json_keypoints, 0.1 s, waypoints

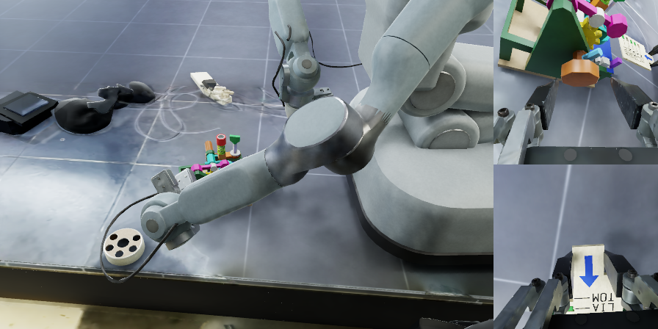R 208 -63 86, 1 4 -100, -17 98 4, 32. L 445 125 136, -23 -79 -57, -83 -15 54, 57. Camera 368 863 873, -1 -76 -65, -100 2 0
{"right": {"points": [206.8, -68.4, 205.8, 212.8, -88.7, 84.9, 204.0, -37.9, 86.9]}, "left": {"points": [472.5, 219.2, 204.5, 413.4, 118.8, 156.5, 477.0, 130.3, 115.4]}}

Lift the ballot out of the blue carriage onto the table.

{"right": {"points": [207.5, -94.4, 230.0, 218.9, -85.2, 108.8, 209.8, -42.7, 119.4]}, "left": {"points": [460.7, 235.7, 221.8, 407.3, 122.3, 198.4, 472.5, 135.6, 143.8]}}
